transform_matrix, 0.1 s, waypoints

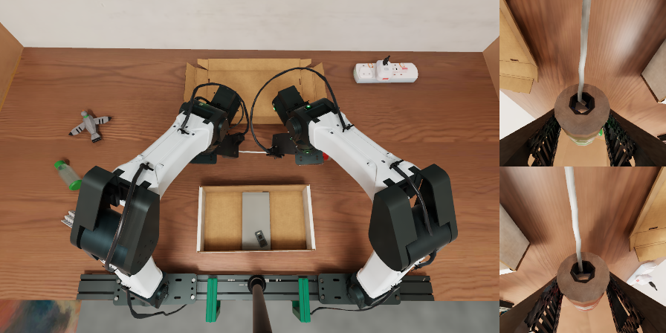R 351 -145 93, 17 -29 -94, 98 1 17, 53. L 352 162 95, 18 32 -93, -98 -1 -20, 52. Camera 65 30 790, 32 -1 -95, 0 -100 1
right matrix: 0.040 0.985 0.168 0.351 0.956 0.011 -0.293 -0.145 -0.291 0.173 -0.941 0.093; gripper: 0.053
left matrix: 0.071 -0.981 0.183 0.352 -0.949 -0.010 0.316 0.162 -0.308 -0.196 -0.931 0.095; gripper: 0.052

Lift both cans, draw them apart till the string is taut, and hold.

right matrix: 0.050 0.978 0.204 0.354 0.952 0.015 -0.305 -0.152 -0.301 0.210 -0.930 0.098; gripper: 0.040
left matrix: 0.079 -0.981 0.180 0.350 -0.947 -0.017 0.320 0.170 -0.310 -0.196 -0.930 0.094; gripper: 0.040
